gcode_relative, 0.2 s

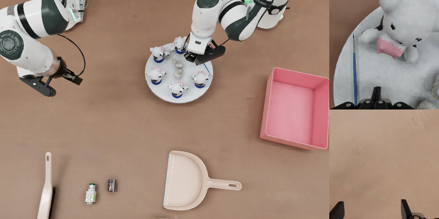R 432 -356 219, -26 0 -97, -52 -85 14, 77. L 307 152 99, 5 0 -100, 42 -91 2, 0. Camera 871 32 1047, -34 -2 -94, 0 100 -2

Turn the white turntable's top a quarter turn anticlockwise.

T1 G91 G1 X0.0 Y0.0 Z0.0 A0.0 B0.0 C0.0 S78.1
T2 G91 G1 X-0.2 Y0.2 Z-2.9 A0.0 B0.0 C0.0 S0.0
